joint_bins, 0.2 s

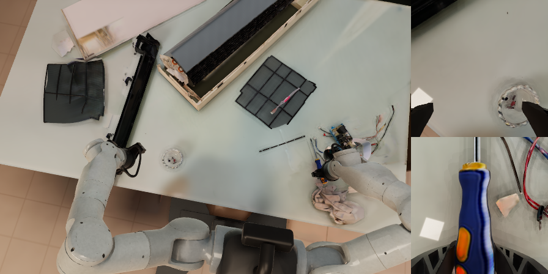R joints -136 46 99 -111 127 37 -11, 335 -300 38, 0 -1 -100, 36 -93 1, 30. L joints 73 43 -38 -111 -174 41 23, 243 467 159, 21 -15 -97, 76 -60 26, 79. Camera 87 158 1306, 25 5 -97, 18 -98 0

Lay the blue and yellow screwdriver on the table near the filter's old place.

136 128 126 126 129 132 129 0 128 128 128 128 128 128 128 255
